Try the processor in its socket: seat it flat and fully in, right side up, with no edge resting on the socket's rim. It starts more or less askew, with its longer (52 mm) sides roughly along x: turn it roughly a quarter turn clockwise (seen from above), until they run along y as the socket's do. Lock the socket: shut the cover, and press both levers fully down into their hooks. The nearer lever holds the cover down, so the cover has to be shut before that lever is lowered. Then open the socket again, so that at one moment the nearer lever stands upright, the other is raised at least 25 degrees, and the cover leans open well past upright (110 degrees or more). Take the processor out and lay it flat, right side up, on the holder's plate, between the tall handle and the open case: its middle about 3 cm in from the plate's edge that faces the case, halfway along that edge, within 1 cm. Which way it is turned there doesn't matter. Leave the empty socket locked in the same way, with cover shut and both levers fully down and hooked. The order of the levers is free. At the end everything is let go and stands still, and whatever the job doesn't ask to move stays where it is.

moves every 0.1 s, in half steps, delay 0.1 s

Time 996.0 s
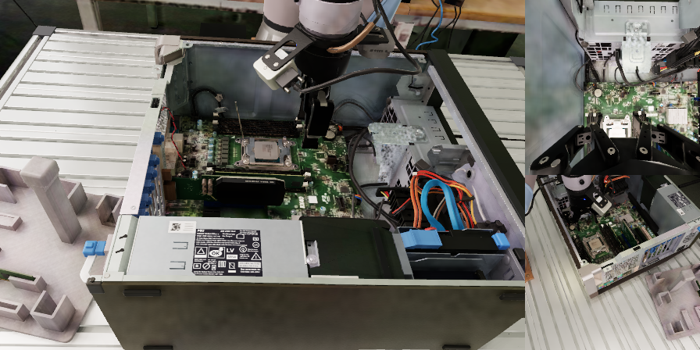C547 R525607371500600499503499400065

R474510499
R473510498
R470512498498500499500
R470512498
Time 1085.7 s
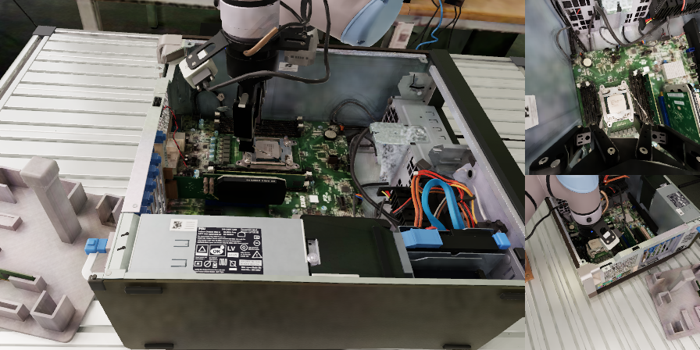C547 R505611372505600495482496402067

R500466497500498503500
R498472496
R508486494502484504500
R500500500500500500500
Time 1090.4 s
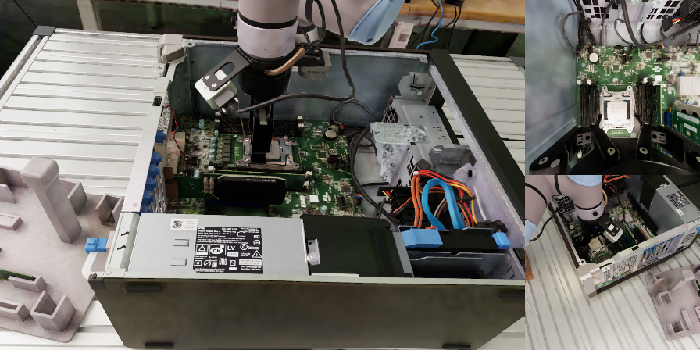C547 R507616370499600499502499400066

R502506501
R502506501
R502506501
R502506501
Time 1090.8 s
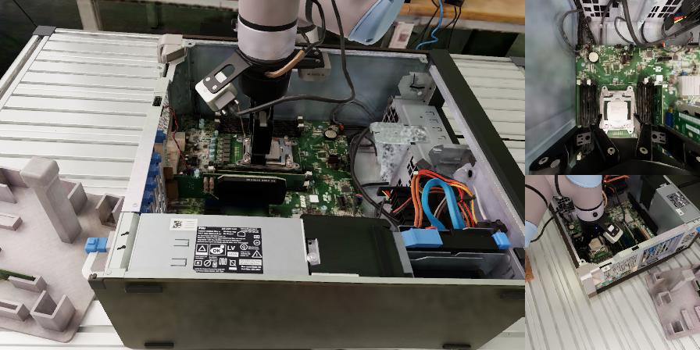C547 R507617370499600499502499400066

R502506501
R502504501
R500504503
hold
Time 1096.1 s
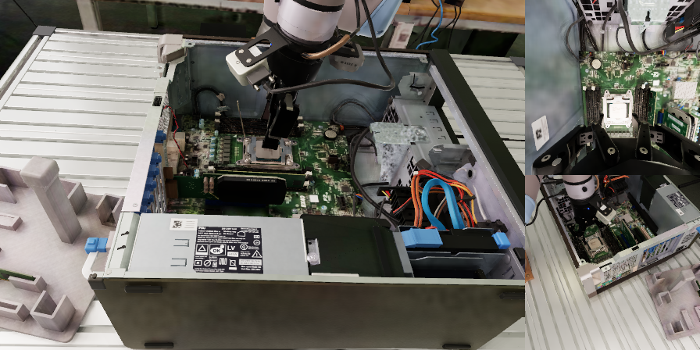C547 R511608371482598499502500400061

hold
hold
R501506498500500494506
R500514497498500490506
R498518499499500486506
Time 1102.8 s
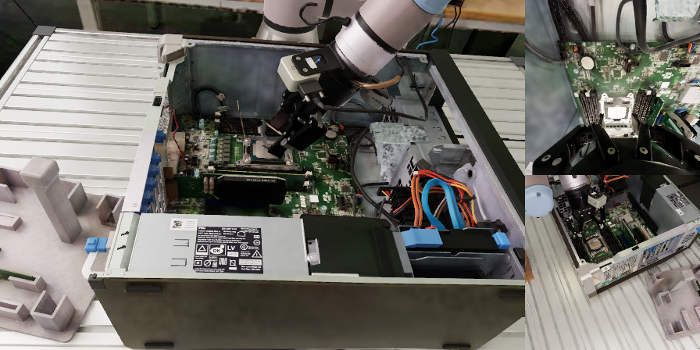C547 R513611370446584498502499400060

R508488499
R510490501
R511490499
R511490499
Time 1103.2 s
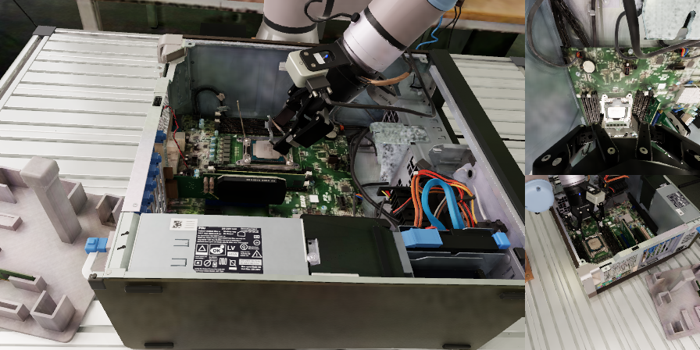C547 R515609370446584498501499400060

R511490499
R511492499
R511492499
R511492499
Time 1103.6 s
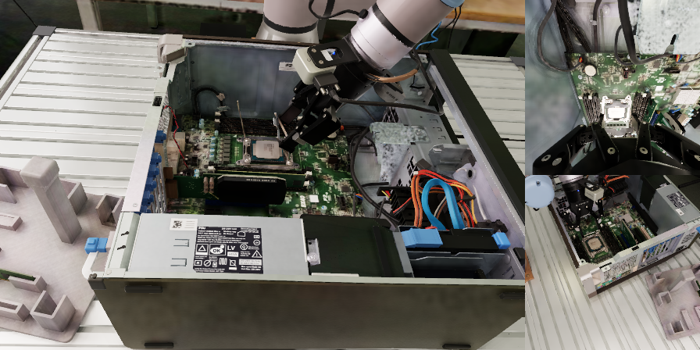C547 R517608370446584498501499400060

R513494500
R511494499
R511496499
R510496501
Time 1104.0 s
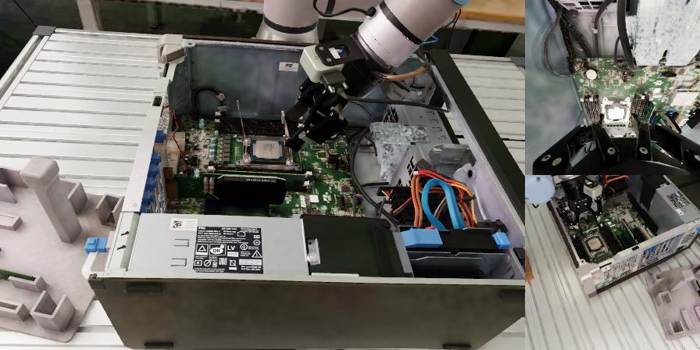C547 R520607371446584498501499400060

R510496501
R507496501
R506498500
R506498500
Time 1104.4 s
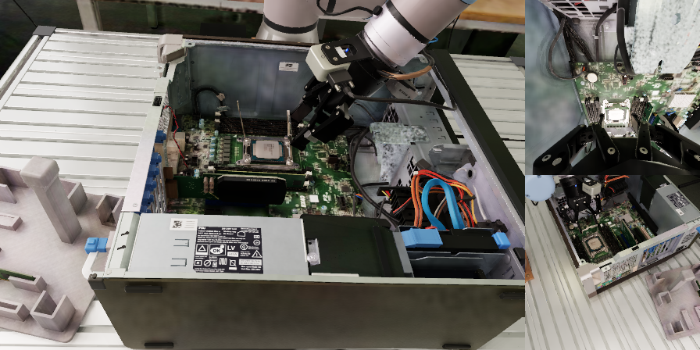C547 R521606371446584498501499400060

R507498498
R507498501
R506500500
R504500501
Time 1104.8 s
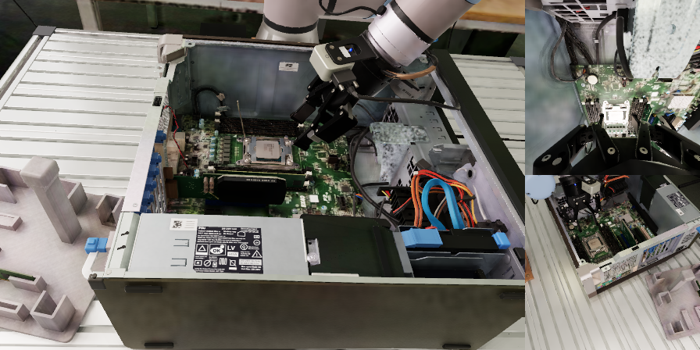C547 R523606371446584498501499400060

R504500498
hold
R503500500
R504500501
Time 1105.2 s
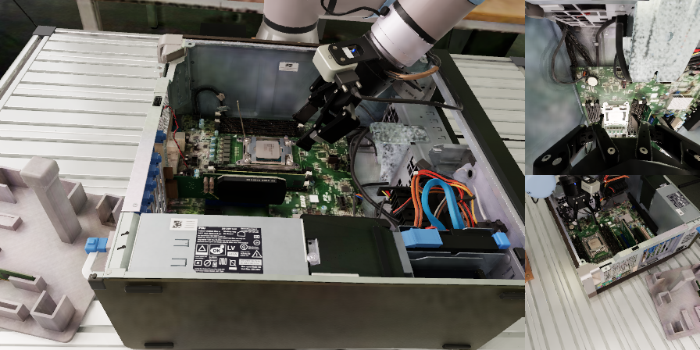C547 R523606370446584498501499400060

R504500501
R504500501
hold
R503500500
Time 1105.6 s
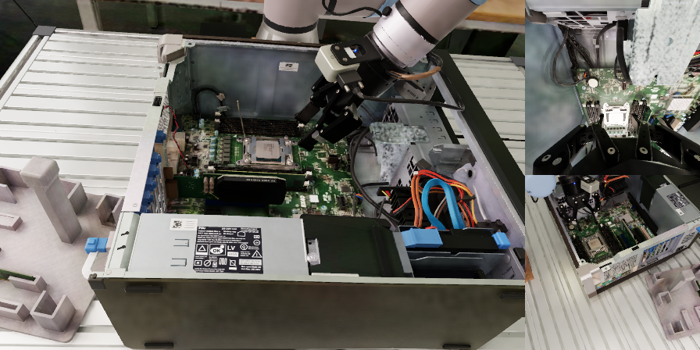C547 R524606371446584498501499400060

R503500500
R506500500
hold
hold
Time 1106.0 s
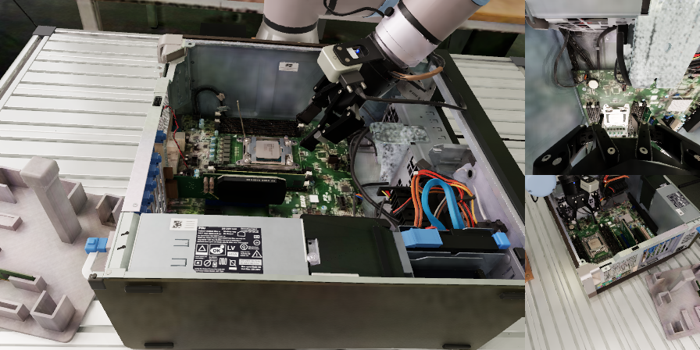C547 R525607371446584498501499400060

hold
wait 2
R490506499501498490507
R480512499501498480507
R476514500501500474507
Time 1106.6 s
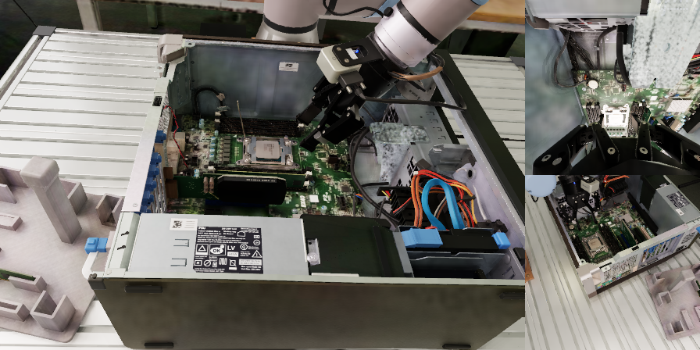C547 R524607370448586498502499400063

R476514500499500473500
R475514502499500473500
R475514502499500473500
R477512502501500474500
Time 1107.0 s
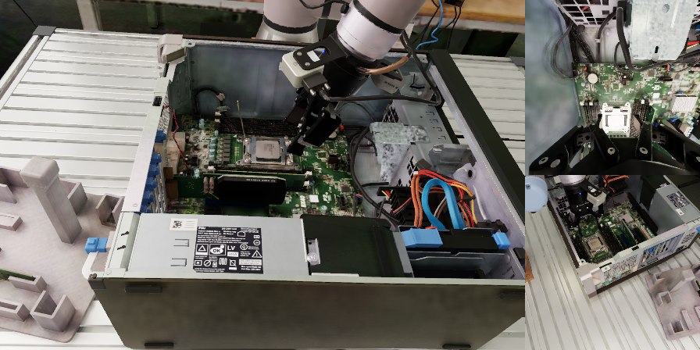C547 R520610370464593498502499400067

R479512500500500476500
R479512500501500477500
R483510501500500482500
R486508501500500484500
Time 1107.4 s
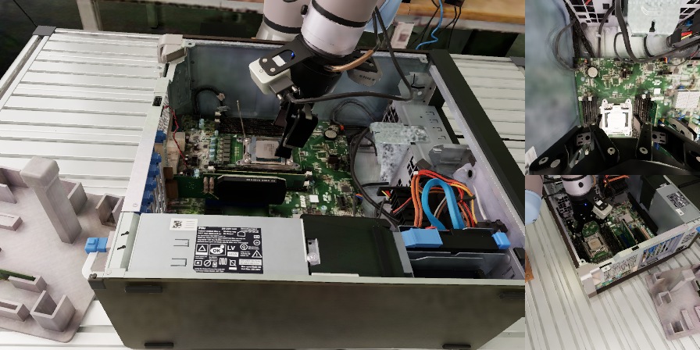C547 R516612370478597499502499400067

R487506500500500484500
R487508502500500484500
R489506501500500484500
R489506501499500489500
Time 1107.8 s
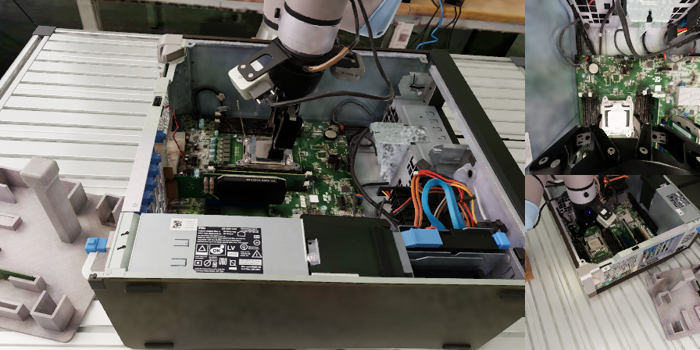C547 R513613370487599499502499400067

R492506501499500489500
R493504499500500494500
R496504502501500493500
R496506502501500493500
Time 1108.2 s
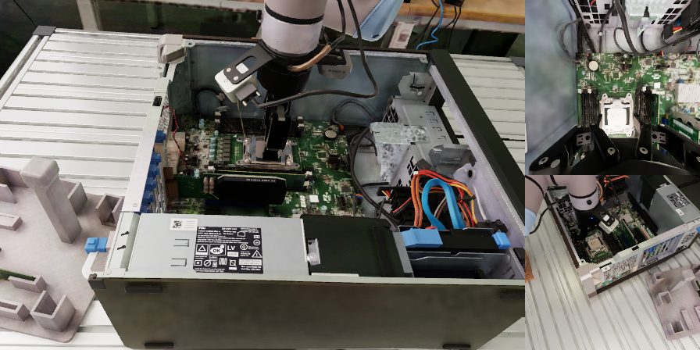C547 R512614370493600498502499400067

R493506499499500492500
R494506498501500493500
R496504499500500494500
R497504500500500494500
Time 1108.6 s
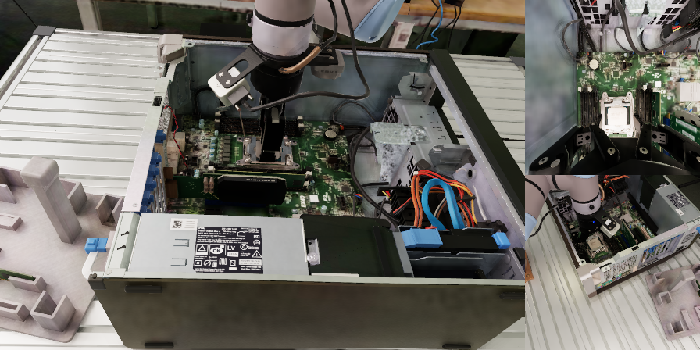C547 R511615370498600499502499400067

R497504500
R499506502
R499506502
R500504500
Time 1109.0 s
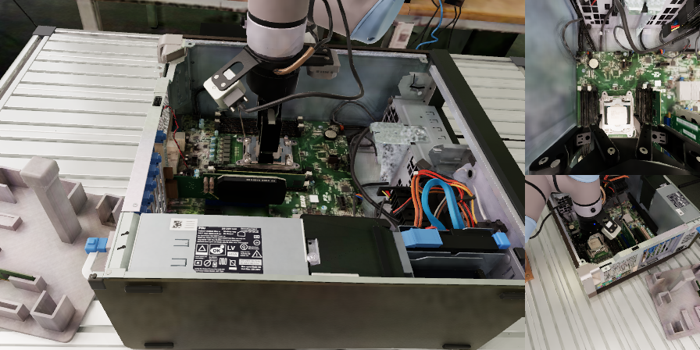C547 R510615370499600499502499400067

R500504500
R502506501
R502506501
R502506501
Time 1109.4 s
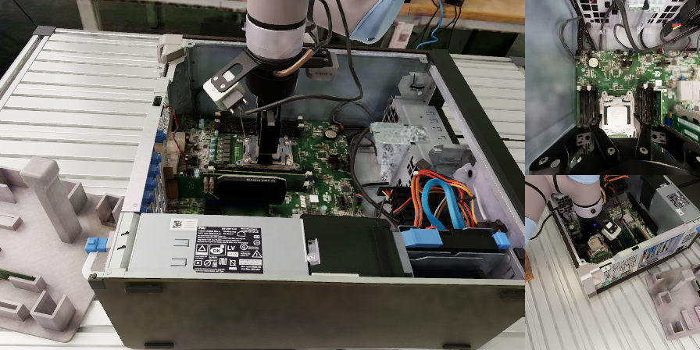C547 R510616370499600499502499400067

R500506500
R500506500
R502506501
R502504501
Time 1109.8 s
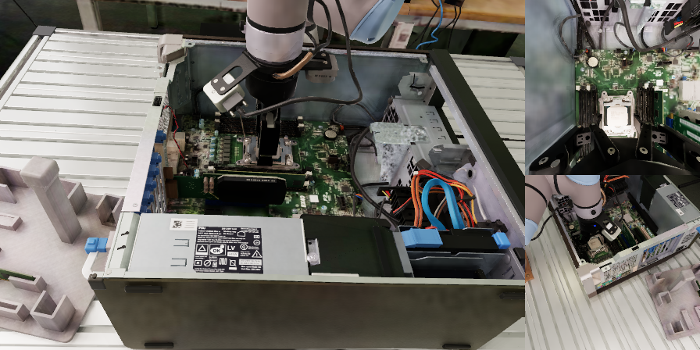C547 R510617370499600499502499400067

R502504501
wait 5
R500502500
hold
hold
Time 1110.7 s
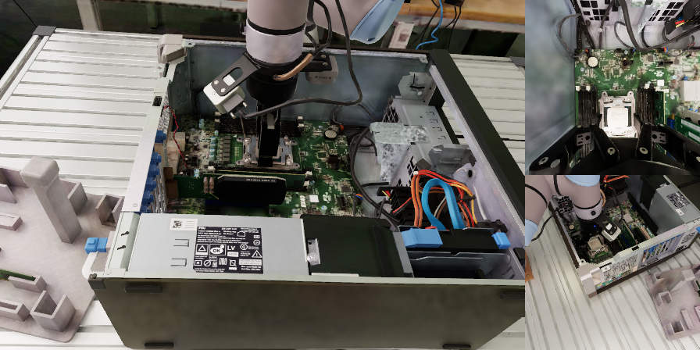C547 R510618370500600499502499400067

R500500500500500500490
R500500500500500500490
R500500500500500500490
R500496503
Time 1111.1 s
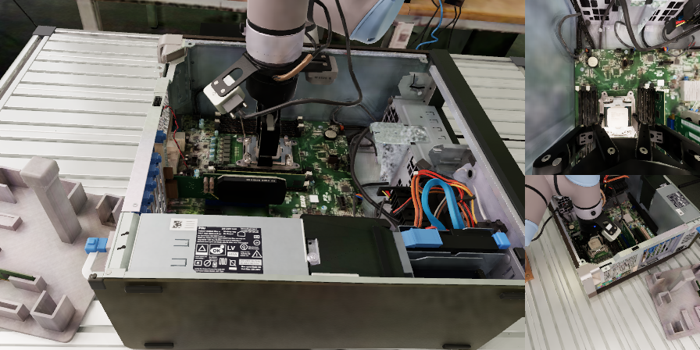C547 R510617370499600498502498400060

R502496504
R502498504
R502498504
R502502504
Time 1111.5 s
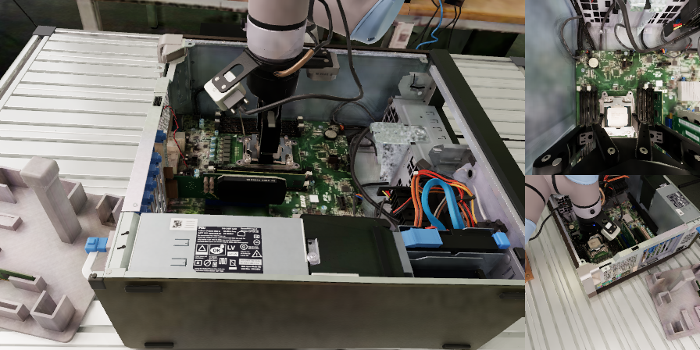C547 R511617370499600498502498400060

R500502503
R500502503
R499502504
R502500504
R502500504
R502500504
R499502504
R499502504
R500502503
R500502503
R502502504
R499500504
R499500504
R500500503
R500502503
R502498504502500507490
R502496504503500515490
R502492504500500524490
R502492504501500527490
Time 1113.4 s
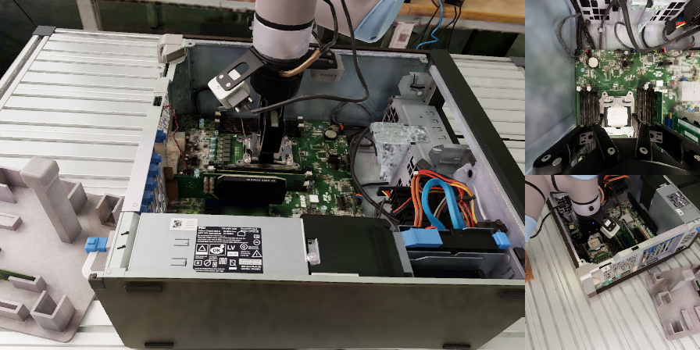C547 R511616370494600498502498400060

R502490504501500530490
R503490505501500533490
R505490504501500533490
R505490504501502533490
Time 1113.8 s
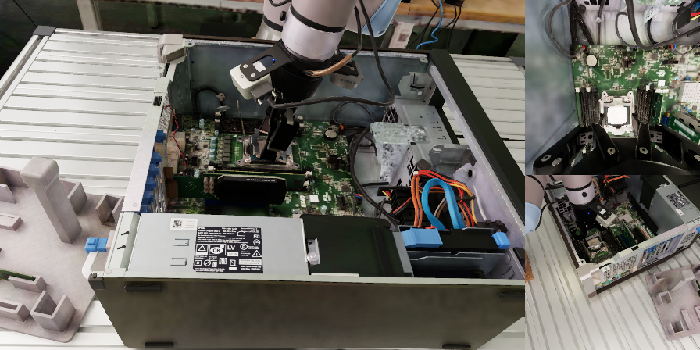C547 R511614370475597498502498400060

R505490504501502530490
R506490505501502530490
R507490504501500527490
R507490504500500524490
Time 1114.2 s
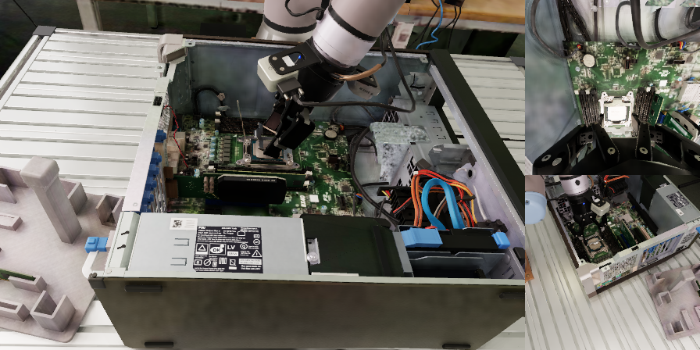C547 R512612371457590498502498400060

R507490504500500518490
R509490502501500514490
R509490502502500510490
R510488501500500506490
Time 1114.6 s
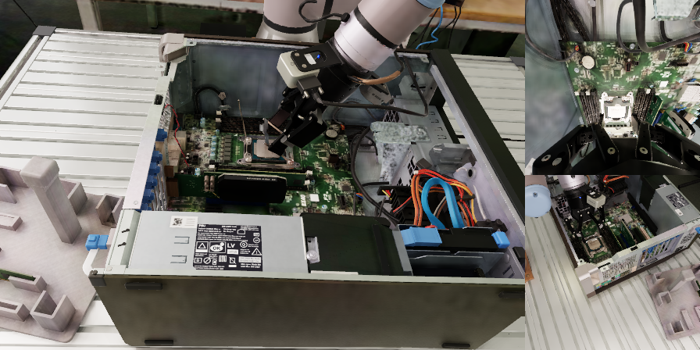C547 R513610371447585498502499400060

R511488502
R511488502
R511490502
R511492502
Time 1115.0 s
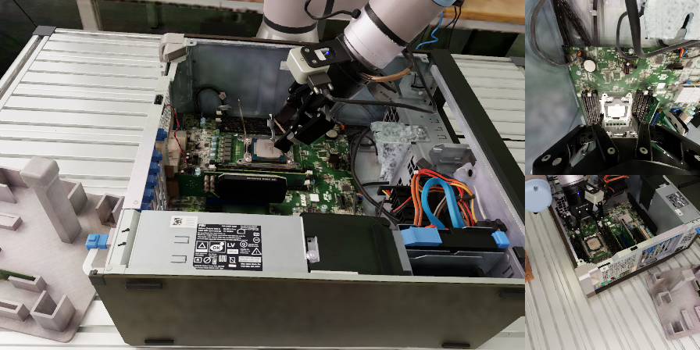C547 R515608371446584498502498400060

R507494501
R503496500
hold
hold
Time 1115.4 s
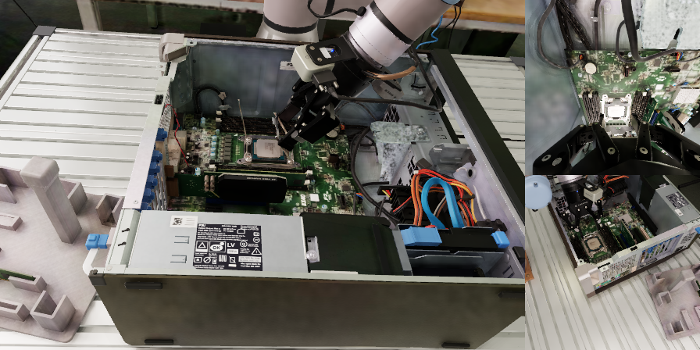C547 R517608371446584498502498400060

R502500501
R500500503
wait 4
R503500503
R505498504
R506498502
R506498502
R504498501
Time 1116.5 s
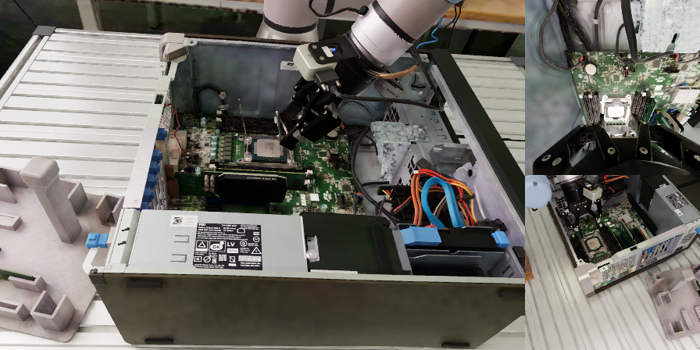C547 R517607371446584497502498400060

R506498502
R506498502
R506498502
R506498502
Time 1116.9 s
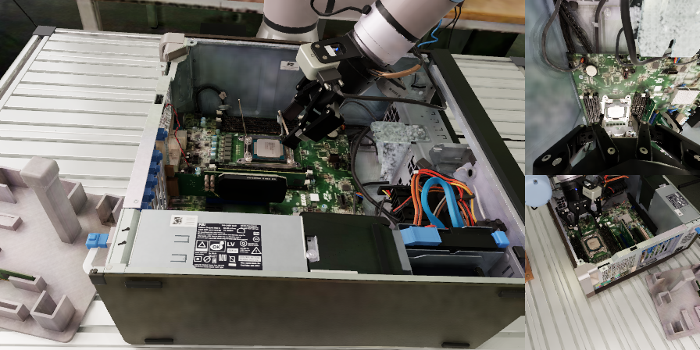C547 R518607371446584497502498400060

R506498502
R506500502
R506500502
R506500502
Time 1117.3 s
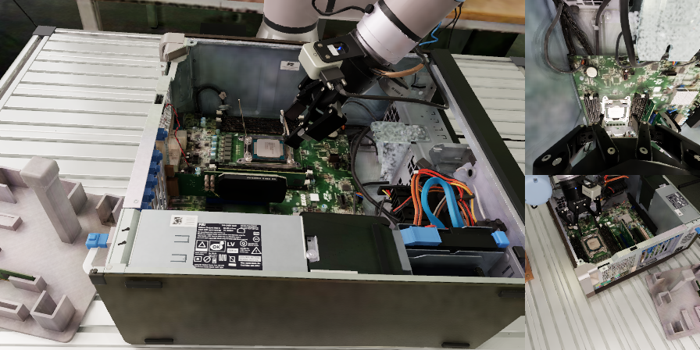C547 R519607371446584497502498400060

R503500503
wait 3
R503500503
R506500502
R506500502
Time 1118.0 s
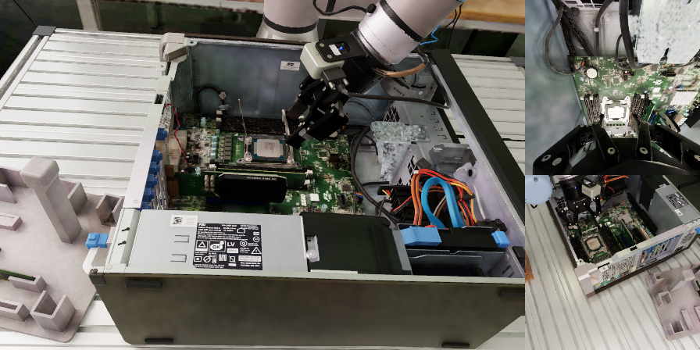C547 R519606371446584497502498400060

R506500502
R506500502
R506500502
R506500502
